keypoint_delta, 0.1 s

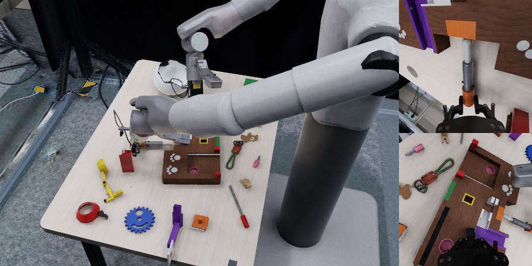R -11 934 947, 2 82 -57, -90 -24 -37, 0. L -211 958 871, -27 83 48, -1 50 -87, 22. Camera 984, 0 72 69, 100 0 0

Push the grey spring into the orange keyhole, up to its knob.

R502504499504501502496499499 L500500500500489518500511481
